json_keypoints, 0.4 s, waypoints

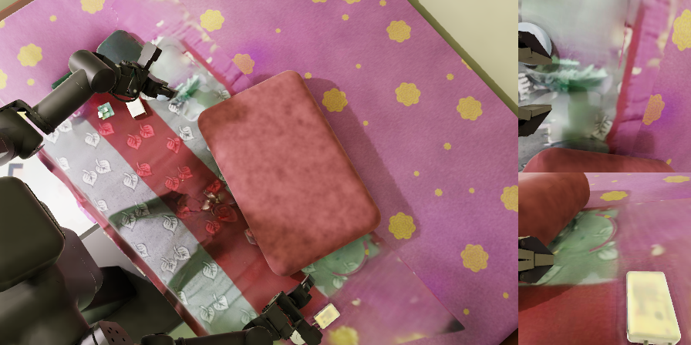R 426 -414 58, 71 7 -71, -71 -1 -71, 0. L 440 372 87, 50 -14 -85, 17 -95 26, 48. Camera 344 -256 1368, 12 16 -98, 80 -61 0
{"right": {"points": [341.2, -422.5, 142.2, 432.9, -413.9, 64.6, 418.8, -414.1, 50.4]}, "left": {"points": [379.6, 389.0, 189.3, 445.6, 339.2, 95.8, 433.7, 404.1, 77.8]}}

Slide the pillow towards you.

{"right": {"points": [340.9, -422.3, 141.7, 432.4, -413.8, 63.9, 418.3, -414.2, 49.8]}, "left": {"points": [427.6, 354.2, 183.9, 499.3, 318.0, 94.2, 489.7, 331.8, 83.3]}}
